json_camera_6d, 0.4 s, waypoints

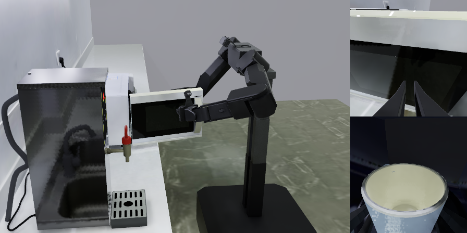R -315 -20 2044, -91 22 -36, -42 -31 86, 77. L 20 -27 1881, -52 -12 84, 85 -19 50, 12. Base. Camera 808, 0 -94 -34
{"right": {"position": [-0.315, -0.020, 2.044], "rotation": [-0.076, -0.927, -0.368, -0.417, -0.305, 0.856], "gripper": 0.077}, "left": {"position": [0.020, -0.027, 1.881], "rotation": [-0.096, -0.975, -0.200, 0.848, -0.186, 0.497], "gripper": 0.012}, "base": [0.000, 0.000, 0.000]}

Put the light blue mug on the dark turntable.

{"right": {"position": [-0.340, -0.002, 2.044], "rotation": [-0.082, -0.925, -0.372, -0.408, -0.309, 0.859], "gripper": 0.037}, "left": {"position": [0.020, -0.027, 1.881], "rotation": [-0.095, -0.975, -0.200, 0.848, -0.185, 0.497], "gripper": 0.012}, "base": [0.000, 0.000, 0.000]}
